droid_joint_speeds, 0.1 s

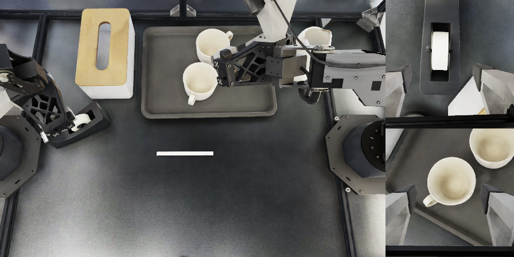R joints -9 -12 29 -41 45 78, 162 -86 223, 54 45 -72, 47 -86 -19, 61. L joints 23 -24 49 0 66 170, 75 274 117, -2 -1 -100, 84 55 -2, 60. Camera -127 -1 691, 28 -3 -96, -1 -100 2

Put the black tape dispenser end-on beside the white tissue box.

[-0.01, -0.07, 0.09, 0.00, -0.04, -0.01, 0.00, -0.06, 0.04, 0.08, 0.03, -0.11, -0.01, 0.00]
